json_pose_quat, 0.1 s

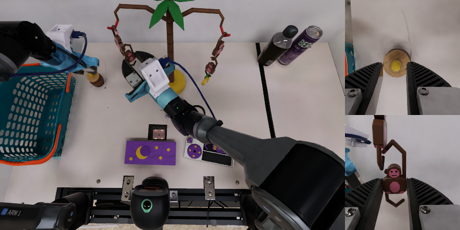R 426 97 181, 76 65 -4, 65 -76 1, 31. L 443 284 94, 29 0 -96, -1 -100 0, 29. Camera 140 -27 583, 28 1 -96, 1 -100 -1
{"right": {"position": [0.426, 0.097, 0.181], "rotation": [0.237, -0.675, -0.251, -0.652], "gripper": 0.031}, "left": {"position": [0.443, 0.284, 0.094], "rotation": [0.000, -0.990, 0.004, -0.144], "gripper": 0.029}}

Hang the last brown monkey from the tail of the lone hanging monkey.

{"right": {"position": [0.421, 0.102, 0.171], "rotation": [0.236, -0.684, -0.248, -0.644], "gripper": 0.026}, "left": {"gripper": 0.030}}
